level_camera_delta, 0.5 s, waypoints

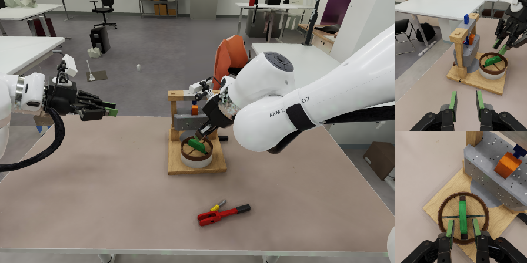R 25 434 550, -43 84 33, 63 1 77, 28. L -243 343 547, 79 44 43, 47 0 -88, 33. Camera 563, 2 61 79, 100 -3 0

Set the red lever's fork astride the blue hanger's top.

R675434497525484537499 L665566421488509526501
